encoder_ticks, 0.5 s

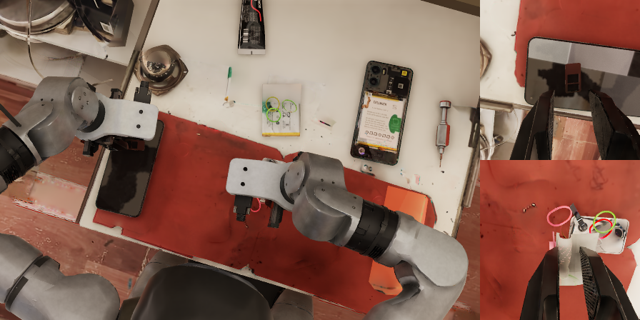R joints -80 -41 64 -23 31 75 52, 225 -21 60, -6 25 -97, 99 15 -2, 14. L joints -76 90 -80 -11 -34 28 -59, 246 213 55, 4 -27 -96, -98 -19 1, 26. Camera 101 -11 932, 18 6 -98, 30 -95 0
1137,1583,2777,1786,2401,2902,2645,14,1181,3074,1133,1918,1662,2367,1382,26

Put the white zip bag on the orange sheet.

1133,1583,2773,1784,2405,2902,2647,0,1181,3074,1133,1918,1662,2367,1382,26
